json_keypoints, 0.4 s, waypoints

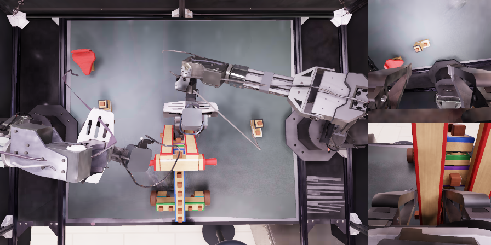R -12 -22 145, -82 1 -57, 0 100 3, 31. L -6 196 284, 18 20 -96, -96 26 -13, 54. Camera 0 -1 846, 4 -1 -100, -1 -100 1
{"right": {"points": [86.6, -23.8, 212.8, -12.1, -47.7, 144.0, -12.3, 3.2, 145.3]}, "left": {"points": [-27.3, 172.2, 399.2, -40.9, 205.5, 278.9, 29.5, 186.5, 288.2]}}

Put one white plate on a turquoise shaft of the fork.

{"right": {"points": [86.6, -23.8, 212.7, -12.1, -32.3, 144.3, -12.2, -12.3, 144.8]}, "left": {"points": [35.2, 174.6, 363.5, -2.2, 189.8, 244.7, 68.9, 208.6, 247.5]}}
